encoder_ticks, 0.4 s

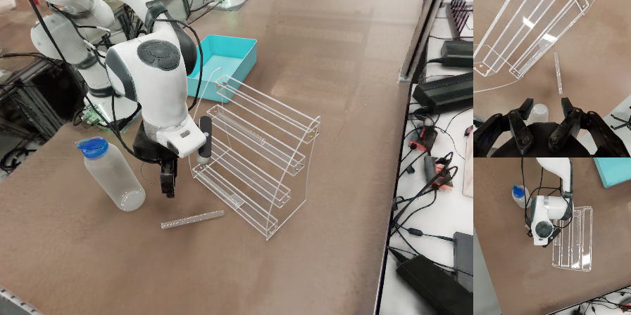R joints -15 17 -13 -116 -8 124 -49, 475 -287 142, -20 -9 -98, 46 -89 -1, 63. Camera 875 -596 734, -35 55 -75, 90 41 -12
1879,2244,1902,727,1957,3464,1486,63

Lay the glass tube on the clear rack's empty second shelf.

1854,2313,1894,733,1931,3539,1422,63
